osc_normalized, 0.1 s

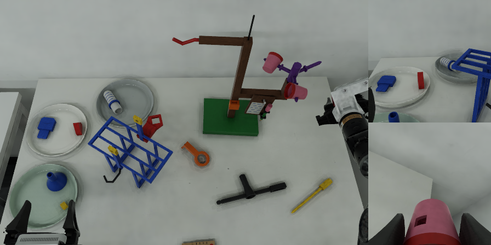R 480 -415 173, 86 -17 -49, 10 -87 48, 41. L 185 298 199, 100 1 -8, 1 -100 -2, 89. Camera -12 5 912, 50 0 -87, 0 -100 0

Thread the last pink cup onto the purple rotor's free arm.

[0.064, -0.017, 0.023, -0.083, -0.039, 0.064, 0.36, 0.000, 0.000, 0.000, 0.000, 0.000, 0.000, -1.00]
